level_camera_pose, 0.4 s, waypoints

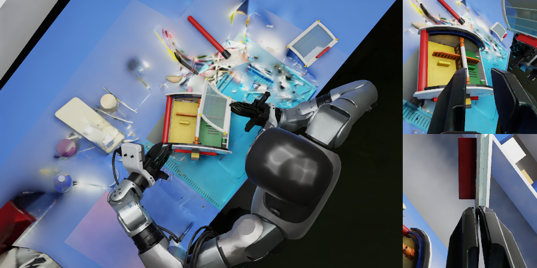R 79 1027 257, -90 -42 11, 42 -78 46, 3. L -88 1008 152, 49 40 77, 81 -53 -24, 22. Camera 1206, 0 98 18, 100 0 0
R520757314410458511542422546003 L478752288549540577581447476022

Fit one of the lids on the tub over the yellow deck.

R515757309410457506540422548000 L478752288549540577581447476023
